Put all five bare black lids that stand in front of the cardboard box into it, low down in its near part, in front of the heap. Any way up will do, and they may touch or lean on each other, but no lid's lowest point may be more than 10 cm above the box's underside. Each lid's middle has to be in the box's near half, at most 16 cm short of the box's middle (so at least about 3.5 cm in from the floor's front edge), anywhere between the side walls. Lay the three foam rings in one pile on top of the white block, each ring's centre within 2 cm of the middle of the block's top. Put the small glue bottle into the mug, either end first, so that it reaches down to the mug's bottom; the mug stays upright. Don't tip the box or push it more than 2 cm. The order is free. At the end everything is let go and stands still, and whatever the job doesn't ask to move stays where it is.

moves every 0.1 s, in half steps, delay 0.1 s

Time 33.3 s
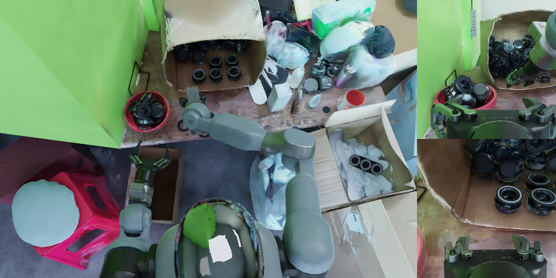C571 R481806401489578562599501516073e572735319 L452778347511524596599500489104e443759183

R463518340474478494500e510504495
R487504433490488497500e506502498
R499498488
hold
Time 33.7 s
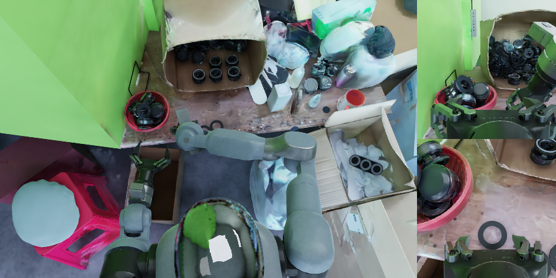C571 R474810374485587548596501528073e573736319 L452778347511524596599500489104e443759183

hold
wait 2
R498518506
R497538512
R501538508
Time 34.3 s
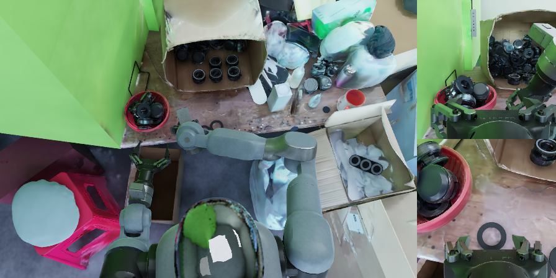C571 R474812376485586548596501529073e573736318 L452778347511524596599500489104e443759183

R502524502e492492507
R498512500e495486510
R498506502
R498502500500502500460
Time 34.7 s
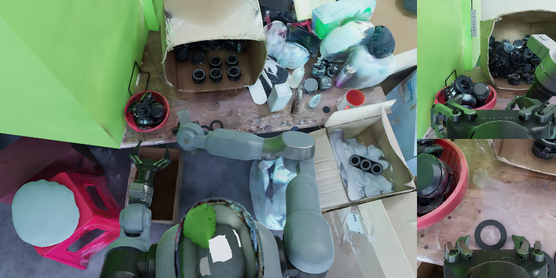C571 R474817376485587548596501528073e572736319 L452778347511524596599500489104e443759183

R500502500500502500460
R498502498500500500460
R498502498500500500460
R502482498500500500460
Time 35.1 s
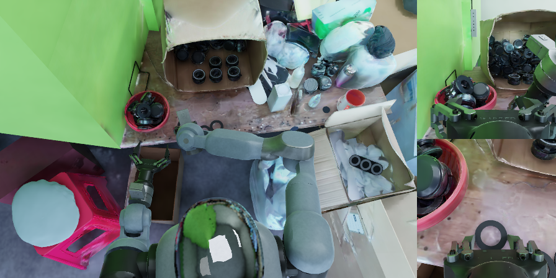C571 R474817376486586548596501528057e572736319 L452778347511524596599500489104e443759183

R504464500500500500460e509472513
R518448507e525462516
R537442516
R529466510
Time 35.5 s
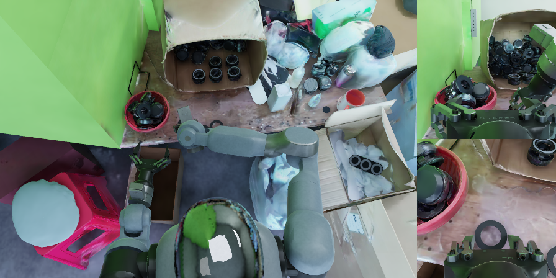C571 R477810376485587548596501528057e574732321 L452778347511524596599500489104e443759183

R506486506
hold
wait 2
R513496511502498498490e508488503
R553488543506496494490e535460510
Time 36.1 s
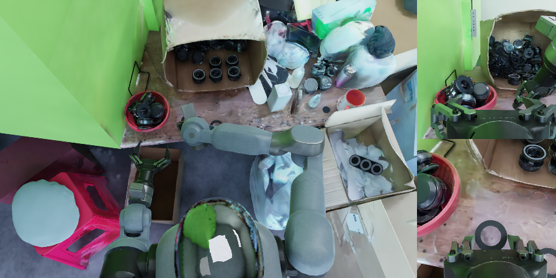C571 R479807378485586548596500528057e581726322 L452778347511524596599500489104e443759183

R614472584509494489490e573418511
R676454614511496485490e604382503
R723434621509498485490e623360486
R752416605505502488490e632350459
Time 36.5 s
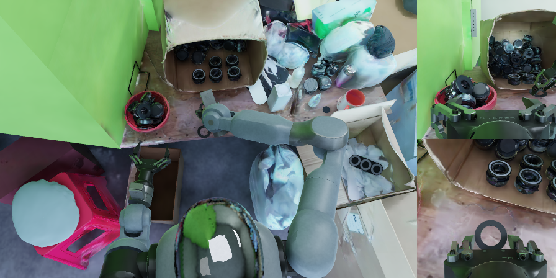C571 R504801394489585552594493533057e593712321 L452778347511524596599500489104e443759183

R768404578502510494490e632354431
R753402541498514502490e622374408
R725410507495516508490e605402397
R677426484493516515490e583430400
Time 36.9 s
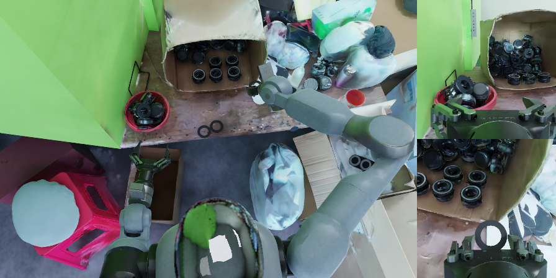C571 R555784406493586551596492527057e618686308 L452778347511524596599500489104e443759183

R623446476495512514490e559458418
R571470481497508510490e535478448
R525488490e513492479
R504496498
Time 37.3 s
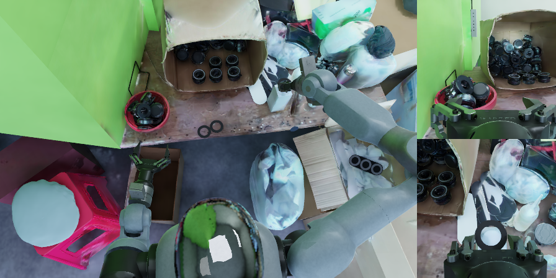C571 R578775403490587549598501520057e629677294 L452778347511524596599500489104e443759183

hold
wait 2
R500516502
R500532504
R502544504
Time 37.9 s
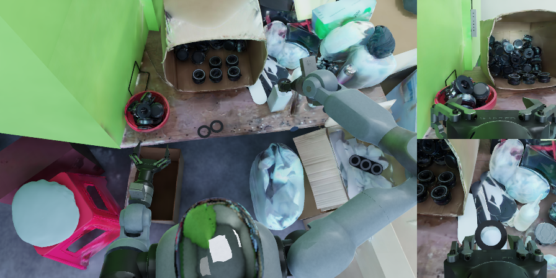C571 R577776403489587549598501519057e629677294 L452778347511524596599500489104e443759183

R502542506e483490521
R500534504e481482519
R502524502
R502512504502500500518
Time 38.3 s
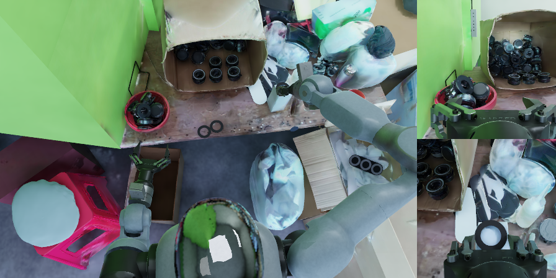C571 R577784403489587548598501519057e627676297 L452778347511524596599500489104e443759183

R502506502502500500518
R500500502502500498515
R500500500500500498505
hold
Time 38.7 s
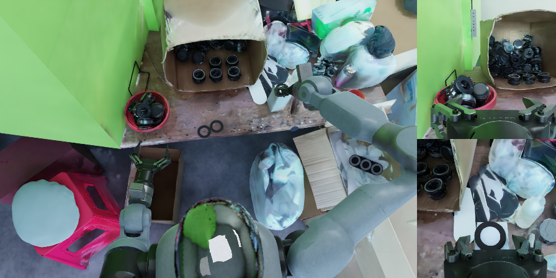C571 R578785404490586549598500519073e626676297 L452778347511524596599500489104e443759183

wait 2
R500476494
R499452486
R499462492
R498484498e500482496
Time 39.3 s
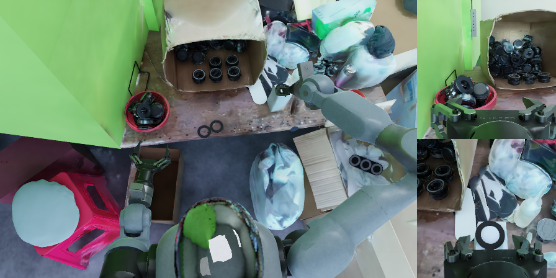C571 R578779402490587549598500520073e627674296 L452778347511524596599500489104e443759183

Re496486500
hold
hold
hold
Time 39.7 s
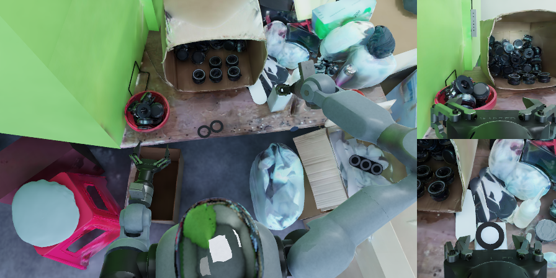C571 R578779402490587549598500519073e627673296 L452778347511524596599500489104e443759183

hold
R488500507502500500500e496500506
R457506521508500497500e480504527
R414516534514502495500e456510557
R368528533516504497500e431518581
R333544517514506499500e410532594
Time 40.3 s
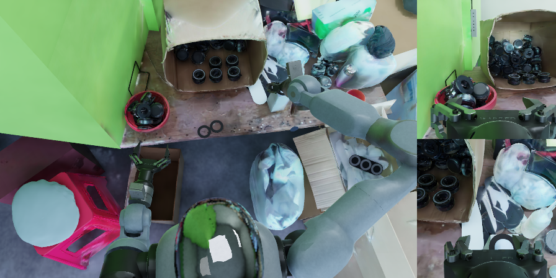C571 R566780408493583556599497517073e620675303 L452778347511524596599500489104e443759183

R311560489510510501500e392550598
R298576450504516504500e378566592
R301588407496520506500e369578579
R319590370489522509500e372584561
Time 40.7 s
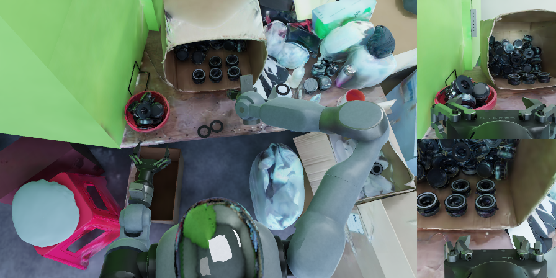C571 R529792404499578562600497505073e598685322 L452778347511524596599500489104e443759183

R345584348484524507500e381584542
R375570346482522505500e393576525
R411552366482518503500e419558514
R450530415488510501500e452536505
